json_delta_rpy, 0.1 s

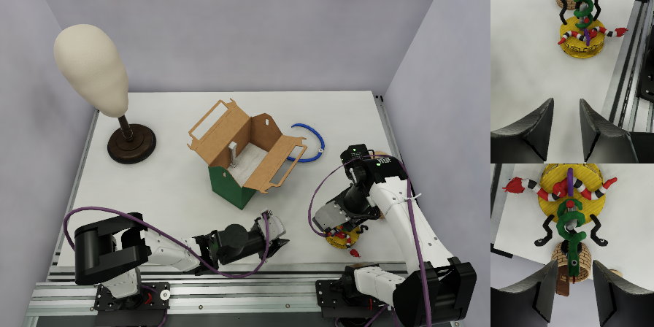R 190 -310 147, 0 0 -100, 84 54 0, 40. L 136 -113 109, 37 -90 -21, -93 -38 -1, 30. Camera -154 3 952, 53 -1 -85, -1 -100 1

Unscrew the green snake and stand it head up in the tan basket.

{"right": {"position": {"x": 0.3, "y": 0.1, "z": 0.5}, "rotation": {"roll": 0.0, "pitch": -0.2, "yaw": -8.0}, "grip": 0.42}}
